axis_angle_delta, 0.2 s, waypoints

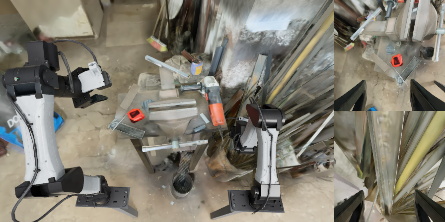R 394 -357 -146, 70 -31 -64, -31 -94 12, 63. L 266 264 377, 49 -46 -74, -87 -34 -37, 56. Camera -120 39 892, 52 2 -86, 3 -100 -1

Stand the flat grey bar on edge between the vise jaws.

right position: 1.2 0.0 1.4; rotation: 0.04 -0.98 -0.21 3.9; gripper: 6.4
left position: 0.0 0.0 0.0; gripper: 5.6
